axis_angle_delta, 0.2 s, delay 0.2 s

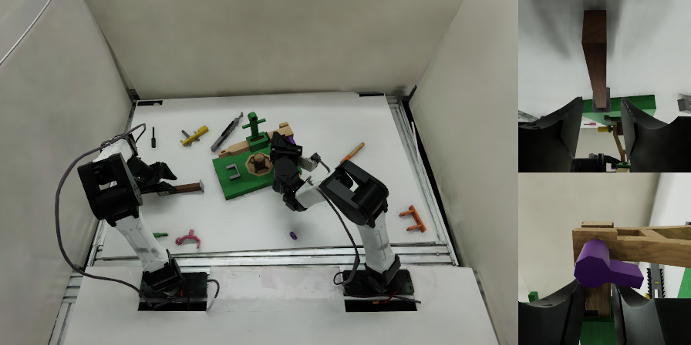R 441 -22 169, 99 -16 2, 1 -3 -100, 24. L 333 352 57, 4 -30 -95, 99 11 0, 40. Camera -191 23 964, 53 2 -85, -1 -100 -3

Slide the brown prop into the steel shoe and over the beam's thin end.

right position: 0.0 0.0 0.0; rotation: 0.01 -0.05 1.00 0.1; gripper: 0.0
left position: 0.4 -0.9 -2.4; rotation: 0.01 -0.72 0.70 1.1; gripper: 3.8
